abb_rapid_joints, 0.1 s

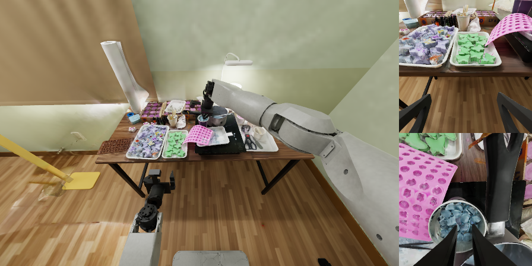R joints -79 -10 86 43 -7 -31 68, 803 34 153, 13 19 -97, 99 -3 13, 20. L joints -30 3 3 -127 4 26 -1, 455 248 74, 95 2 -32, 1 -100 0, 89. Torso joints -345. Camera 158 62 670, 69 0 -72, 0 -100 -1
T_ROB_R: MoveAbsJ [-79.3,-9.5,85.6,42.8,-7.2,-31.3,68.5], vmax, fine, tool0;
T_ROB_R: g_MoveTo 19.7;
T_ROB_L: MoveAbsJ [-29.8,3.4,2.6,-126.7,4.2,25.8,-0.8], vmax, fine, tool0;
T_ROB_L: g_MoveTo 88.8;
Set_torso [-345.0];

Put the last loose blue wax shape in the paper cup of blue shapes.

T_ROB_R: MoveAbsJ [-80.0,-10.1,85.5,43.7,-7.2,-31.9,69.0], vmax, fine, tool0;
T_ROB_R: g_MoveTo 21.0;
T_ROB_L: MoveAbsJ [-29.8,3.3,2.5,-126.5,4.1,25.6,-0.9], vmax, fine, tool0;
